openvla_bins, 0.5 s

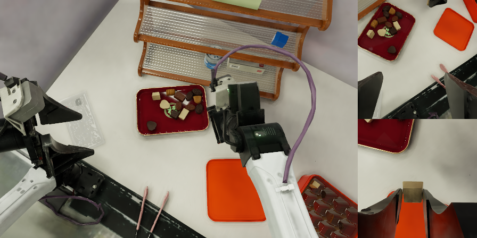R 125 27 648, -12 -18 98, 94 -33 6, 27. L -193 27 451, 84 -19 51, 46 76 -46, 86. Camera 761, 0 -27 -96

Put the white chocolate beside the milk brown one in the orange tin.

172 155 122 139 139 157 48 128 128 128 128 128 128 255
